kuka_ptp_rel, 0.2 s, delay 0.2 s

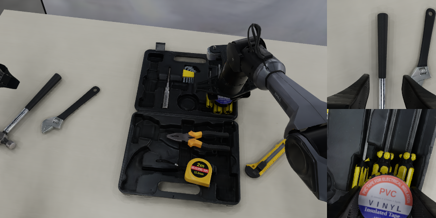R joints 18 137 -110 -1 57 12, 470 -79 45, 20 5 -98, 23 -97 0, 52. L joints 31 113 -84 -26 64 64, 380 443 121, 28 -29 -91, -36 -92 18, 37. Camera -7 -2 715, 52 9 -85, 17 -99 0

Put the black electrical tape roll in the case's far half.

R: PTP_REL {A1 0.05, A2 0.08, A3 -0.05, A4 -0.04, A5 0.04, A6 0.05}
R: GRIP(68.1)
L: GRIP(37.7)
